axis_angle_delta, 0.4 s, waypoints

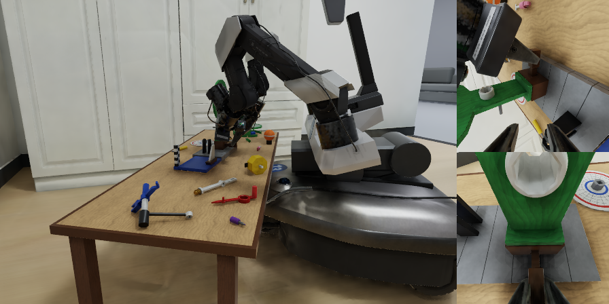R 298 -59 344, 49 -5 -87, -9 -100 0, 14. L 338 30 398, 44 -73 -52, -4 57 -82, 30. Camera 76 1048 600, 21 -95 -25, -98 -21 0

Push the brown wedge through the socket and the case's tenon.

right position: 0.3 -0.1 -0.1; rotation: 0.40 -0.41 -0.82 0.7; gripper: 0.0
left position: 0.0 0.0 0.0; rotation: 0.40 -0.35 0.85 0.1; gripper: 3.0
